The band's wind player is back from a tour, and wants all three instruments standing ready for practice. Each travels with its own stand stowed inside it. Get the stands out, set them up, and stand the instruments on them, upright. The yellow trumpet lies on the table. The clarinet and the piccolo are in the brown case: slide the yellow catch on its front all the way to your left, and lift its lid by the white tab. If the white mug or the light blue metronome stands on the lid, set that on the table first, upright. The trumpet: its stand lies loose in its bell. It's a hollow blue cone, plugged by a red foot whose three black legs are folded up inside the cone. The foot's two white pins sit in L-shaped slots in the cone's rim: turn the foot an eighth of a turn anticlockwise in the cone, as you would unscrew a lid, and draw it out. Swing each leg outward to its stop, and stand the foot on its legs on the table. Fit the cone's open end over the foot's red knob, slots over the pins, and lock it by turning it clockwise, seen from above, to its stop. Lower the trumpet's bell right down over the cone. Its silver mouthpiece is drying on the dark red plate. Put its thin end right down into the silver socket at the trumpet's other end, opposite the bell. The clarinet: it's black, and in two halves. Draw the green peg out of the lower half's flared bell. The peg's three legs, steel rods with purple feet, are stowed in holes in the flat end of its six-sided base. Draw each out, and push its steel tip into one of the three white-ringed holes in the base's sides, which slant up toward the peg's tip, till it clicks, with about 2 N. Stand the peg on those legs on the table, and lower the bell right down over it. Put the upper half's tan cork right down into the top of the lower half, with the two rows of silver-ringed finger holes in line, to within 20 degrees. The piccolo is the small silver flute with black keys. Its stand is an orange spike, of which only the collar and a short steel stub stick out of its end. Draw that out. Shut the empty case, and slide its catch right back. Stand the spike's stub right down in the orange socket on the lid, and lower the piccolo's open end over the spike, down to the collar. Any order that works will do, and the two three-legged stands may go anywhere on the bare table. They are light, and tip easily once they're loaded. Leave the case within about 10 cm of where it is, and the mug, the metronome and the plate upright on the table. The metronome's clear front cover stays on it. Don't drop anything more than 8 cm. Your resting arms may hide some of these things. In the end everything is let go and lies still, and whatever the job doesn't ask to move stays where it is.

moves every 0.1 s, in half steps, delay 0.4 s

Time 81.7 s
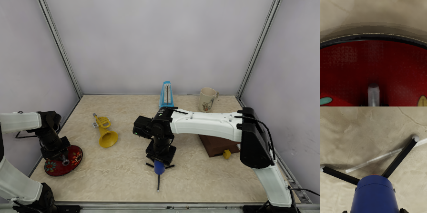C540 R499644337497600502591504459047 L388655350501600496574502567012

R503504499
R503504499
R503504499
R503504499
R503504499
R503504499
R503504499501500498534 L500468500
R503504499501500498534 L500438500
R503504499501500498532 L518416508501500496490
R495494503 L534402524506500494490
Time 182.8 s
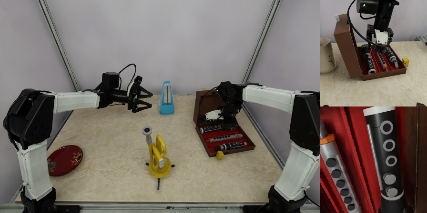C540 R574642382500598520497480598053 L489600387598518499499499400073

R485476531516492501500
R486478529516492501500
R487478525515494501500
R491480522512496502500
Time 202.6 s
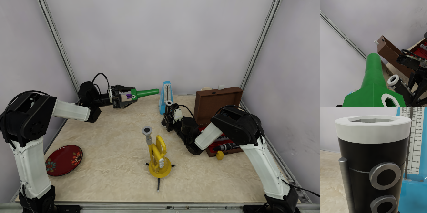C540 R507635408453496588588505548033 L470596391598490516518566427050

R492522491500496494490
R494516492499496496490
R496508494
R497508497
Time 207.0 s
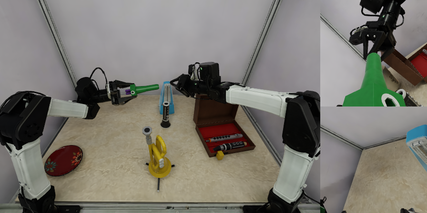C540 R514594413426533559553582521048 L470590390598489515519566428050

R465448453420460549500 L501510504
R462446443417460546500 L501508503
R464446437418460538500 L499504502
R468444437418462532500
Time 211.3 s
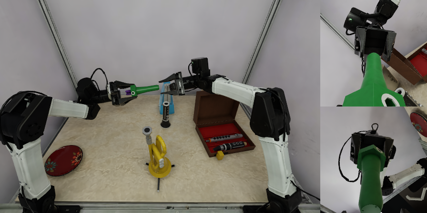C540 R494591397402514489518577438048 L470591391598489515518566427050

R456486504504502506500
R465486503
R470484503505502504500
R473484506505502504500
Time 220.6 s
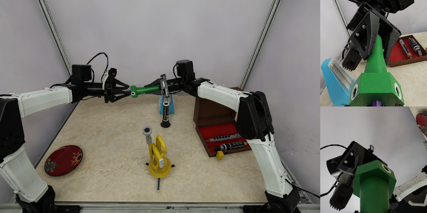C540 R480592397401513491516577439026 L464589390596519520517520404036

L499504497
L499504497
L499504497
L499504497
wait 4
L501500498502502501470
L501500498502502501470
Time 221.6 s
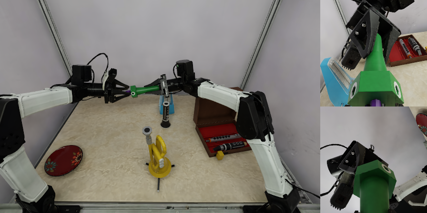C540 R480592397401513491516577439026 L464589390596519520517520403036

L501500498500502500482
hold
hold
hold
hold
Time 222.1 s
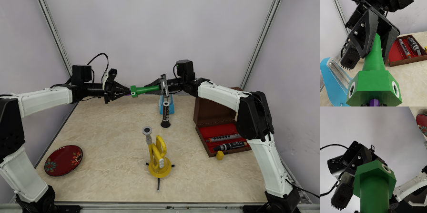C540 R480592397401513491516578439026 L464589390596519520516520403009

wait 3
L483500501
L464502501500498500500
L446504497
L430506494
L419508490
L410508487
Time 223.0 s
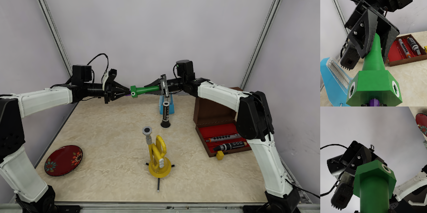C540 R480592397401513491516577439026 L463590390596519519516520403009

L420502480503492503500
R499498496 L435498474502486507500
R497496495 L469488460501474511500
L494478448497464514500
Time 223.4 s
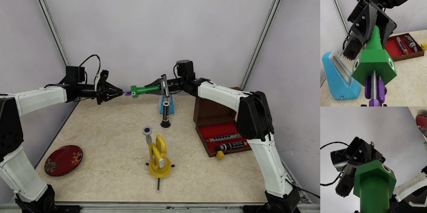C540 R481592398401514492516577438026 L453591390597518518515518403009

L508468446497454516500
L512462458499448516500
L509466472497444516500
L503478480493438515500
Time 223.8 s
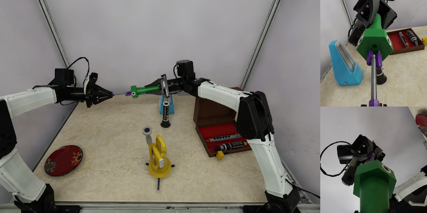C540 R481592397401513491516577438026 L445593385594522526523517404009

L501484485489436515500
L501490485487434515500
L499494489487432515500
L497498495487430515500
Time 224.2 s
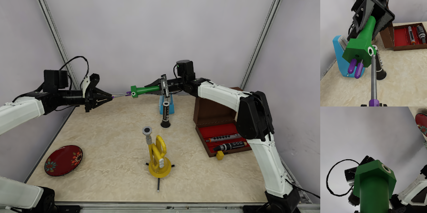C540 R481592397401513491516577438026 L450586375585529543538520410009

L496500499489426513500
L494494504491424514500
L495482509496424511500
L494464513501424509500
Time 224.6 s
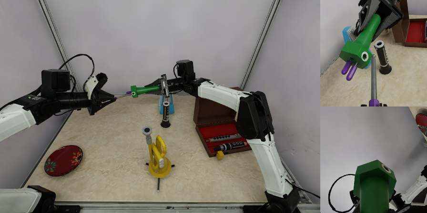C540 R481592397401513491516577439026 L455585369573537557553520418009

L484462522505436504500
L482468523504440501500
L480472521504446501500
L488466517506450500500
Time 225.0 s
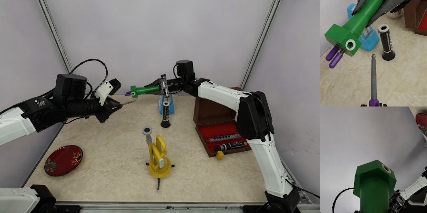C540 R480592397401513491516577439026 L461588365554550568568521430009

L496464511507458498500
L492464510508458496500
L490464511509460497500
L493464508509460497500
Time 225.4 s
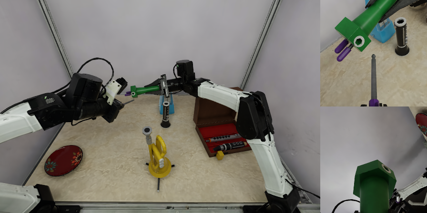C540 R480592397401513491516577439026 L464588365534555576580526445009

L493466508509464497500
L488466511510470495500
L483466513511476493500
L481466513511480491500
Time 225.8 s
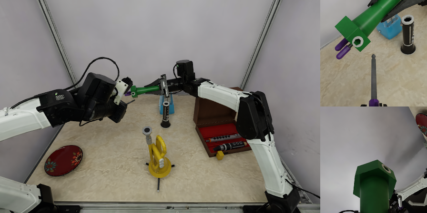C540 R480592397401513491516577439026 L466588364524557579584528454009

L485462512512484489500
L487462513512484489500
L489462513512486489500
L490464511511488491500
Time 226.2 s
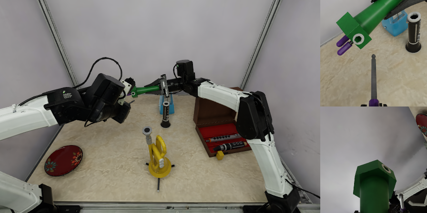C540 R480592397401513491516577439026 L466589364517558580586530459009

L493474508509492492500
L496484505506494496500
L499488502504498495500
L502490501
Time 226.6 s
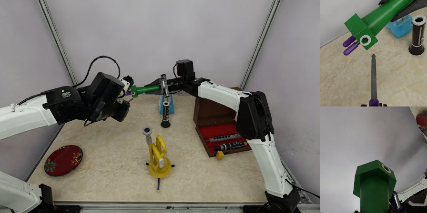C540 R480592397401513491516578439026 L465586365515555582589529464009

L503494499
L503496499
hold
hold
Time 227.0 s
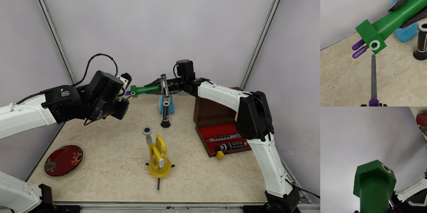C540 R480592397401513491516578439026 L464585366513553584590528468009

hold
hold
hold
hold
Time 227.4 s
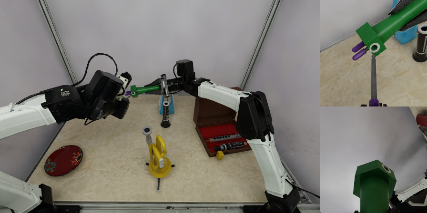C540 R480592397401513491516578439026 L465584366514553584590528468009

L501504498
L503504499
L503502505501502504500
L503500511
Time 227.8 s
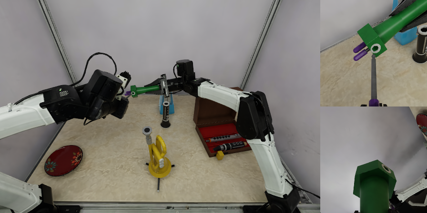C540 R480592397401513491516578439026 L464583366514552584591527468009

L503498511
L503500509
L504500508
L502504507
L502504507
L502504507
L502504507
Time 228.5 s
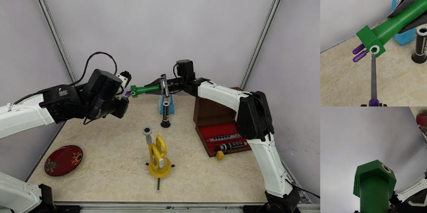C540 R480592397401513491516578439026 L465583366515552584590528467009

L502504507
L502506507
L501504504
hold
hold
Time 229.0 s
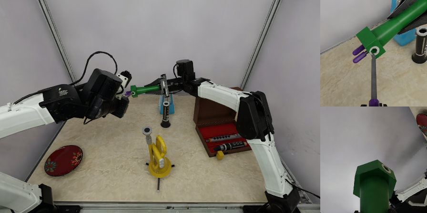C540 R480592397401513491516578439026 L465583366515552584590528467009

hold
hold
hold
L499502502
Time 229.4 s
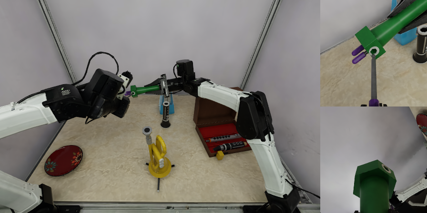C540 R480592397401513491516578439026 L465583367514552584590529467009

L501502504
L502502507
L503504509
L505504510
L505504510
L505502510
L505502510
L506502515
L505504516
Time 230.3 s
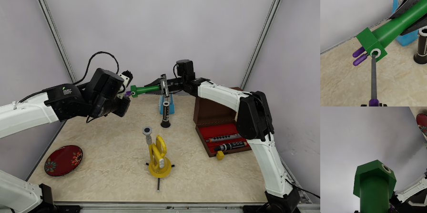C540 R480592397401513491516578439026 L465584369514552584590529467009

L505504516
L503506518
L504504518
L503504516
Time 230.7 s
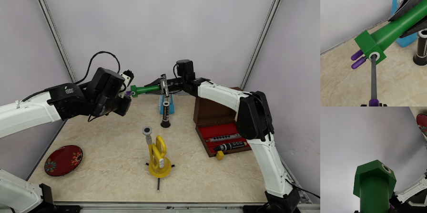C540 R480592397401513491516578439026 L466584370515553584590529466009

L504504518
R501500496 L506506519
R500500494 L506506519
R500500494 L506506519
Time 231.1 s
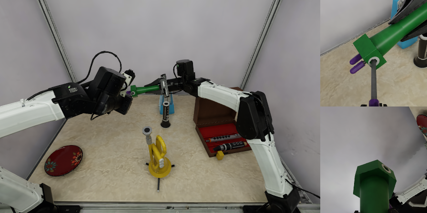C540 R480592398401513492515578439026 L467585372515553584590529466009

R499500491 L506506519502498501500
R499500491 L506508521
R497500491 L504508518
R494500487499494502490 L501506515
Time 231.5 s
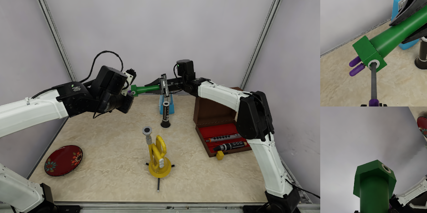C540 R481592398401513493515578439026 L467585374515553584590529466009

R492500485499494502490 L500506513
R492500485499494502490 L501506511
R492500485499494502490 L500500500500500500500
R494500485499494502490
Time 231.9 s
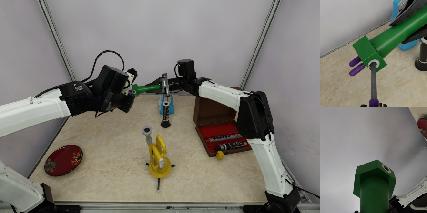C540 R482592399401514494514578439026 L468585375515552584590529466009

R494500485499494502490
R494500485499494502490
R494502485498494499490
R494502485498494499490
R494502485
R496502486
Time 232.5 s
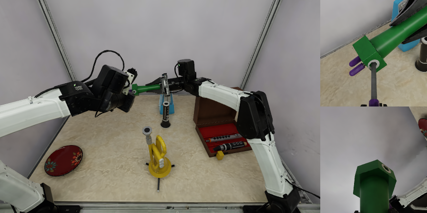C540 R482592400401513494514578439026 L468585376515552584590529466009

R496502488 L500502500500500500522
R496502488 L500502500500500500522
R496502492 L500502500500500500516
R513506530501514498490
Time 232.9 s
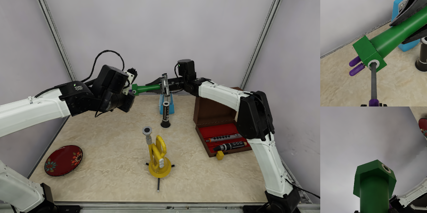C540 R482592399401513494514578439026 L468585376515552584590529466009

R528508562501524496490
R530508563501524496490
R521506551501522496490 L496500480
R506506532501516496490 L493496464
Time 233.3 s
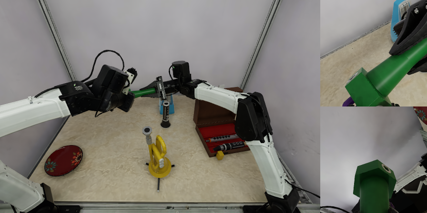C540 R476591388403511480521578440026 L468585376514552584590529467030

R496504513501510496490 L491494459
R491504501 L484492453
R491502495 L475492454
R492498493 L470496458
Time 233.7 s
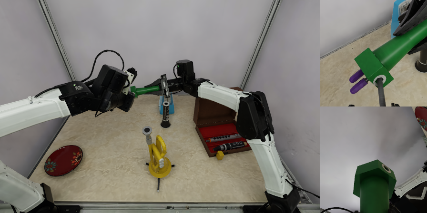C540 R481591396401511487517578439026 L468585376515552584590529466030

R494496494 L470502463497494503500
R497496495 L472506470497494503500
R500494500 L474508470497494503500
R502494501 L474508470499494504500
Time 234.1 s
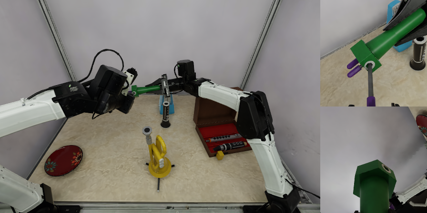C540 R481592398401513492516577438026 L469582370518551584589528464030

R502494501 L475506468499494504500
R502494501 L475506473499494504500
R502494501 L475506479499494504500
R502494501 L478508484499494504500
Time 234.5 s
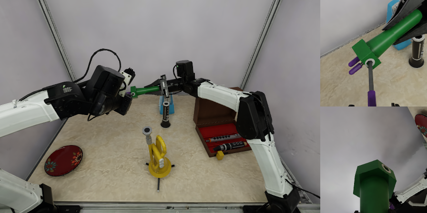C540 R480593397401514491516577438026 L468581367518551584589528464030

R502494501 L479510487499494504500
L479510487499494504500
L481510487497494503500
L483506488
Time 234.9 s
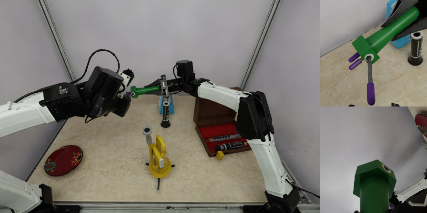C540 R480592397401513491516577439026 L467581366518551584589528464030

L489502494
L494502498
hold
hold
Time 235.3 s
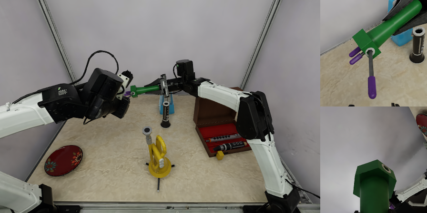C540 R480592397401513491516578439026 L465582364516552584589529465030

hold
hold
hold
hold
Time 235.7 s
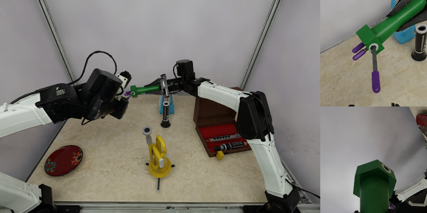C540 R480592397401513491516578439026 L464582364514553584590529467030

R498502499524498504490 L489502513502516494506
R499502502548496508490 L479506525504530489506
R499502502573492509490 L474506534506544483505
R499502502589490513490 L483488539509554478500
R499502502597490513490 L507480536513564475500
R499502502601490513490 L519482532513570475500
R499502502603490513490 L524486529512574477500
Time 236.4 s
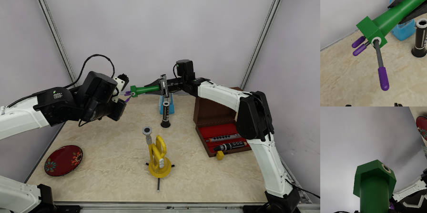C540 R480591397401513491516586451026 L458586366519554582588527462035

R499502502605490514490 L527484526515576475500
R499504502605490514490 L530480523517578474500
R499504502605490514490 L535484522517578474500
R499504502605490514490 L539490522515578475500
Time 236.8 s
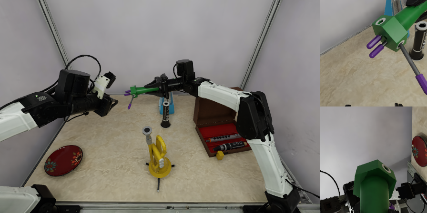C540 R480590397401511490512599494026 L451588373540551577582518446035

R499504502606490512490 L540490520515576475500
R499504502606490512490 L538484519517576474500
R499504502606490512490 L535470520522574473500
R501504503601490513490 L534454524525572470500
